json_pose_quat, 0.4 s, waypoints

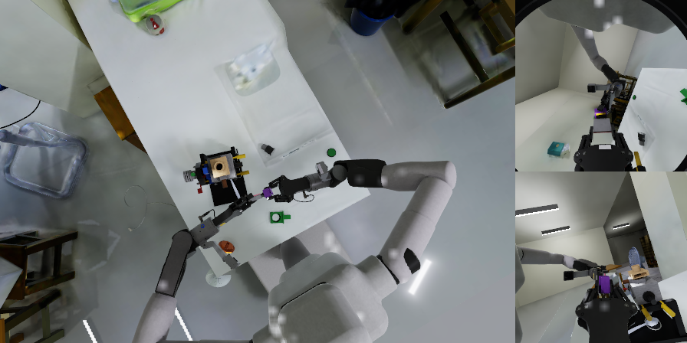R 325 -54 259, 30 89 35, 94 -21 -28, 24. L 342 8 253, 3 -100 0, -27 -1 -96, 43. Camera 352 -34 1318, 5 -2 -100, -55 -84 -1
{"right": {"position": [0.325, -0.054, 0.259], "rotation": [0.571, -0.510, -0.259, -0.589], "gripper": 0.024}, "left": {"position": [0.342, 0.008, 0.253], "rotation": [0.083, 0.107, -0.698, 0.703], "gripper": 0.043}}

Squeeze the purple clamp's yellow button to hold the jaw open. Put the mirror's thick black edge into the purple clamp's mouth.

{"right": {"rotation": [0.571, -0.510, -0.258, -0.589], "gripper": 0.000}, "left": {"position": [0.342, 0.006, 0.254], "rotation": [0.087, 0.110, -0.683, 0.717], "gripper": 0.000}}
